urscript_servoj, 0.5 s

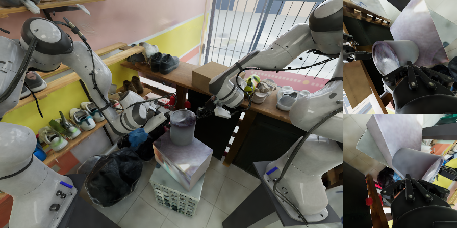R joints -32 53 53 -141 25 186 -41, 419 -184 -44, 2 60 -80, -32 76 56, 0. L joints -3 57 -47 -131 -21 206 -16, 371 -3 -44, 14 -58 -80, -17 78 -60, 0. Camera -235 0 624, 73 -3 -69, -6 -100 -2
servoj([-0.5624, 0.9256, 0.9175, -2.4655, 0.4377, 3.2421, -0.7072]) # right
rq_move(255) # right
servoj([-0.0492, 0.9978, -0.8129, -2.2891, -0.3721, 3.5894, -0.2838]) # left
rq_move(255) # left

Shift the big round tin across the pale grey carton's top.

servoj([-0.5400, 0.9294, 0.9256, -2.4790, 0.4585, 3.2849, -0.6785]) # right
rq_move(254) # right
servoj([-0.1071, 0.9775, -0.7703, -2.2431, -0.3558, 3.5312, -0.3492]) # left
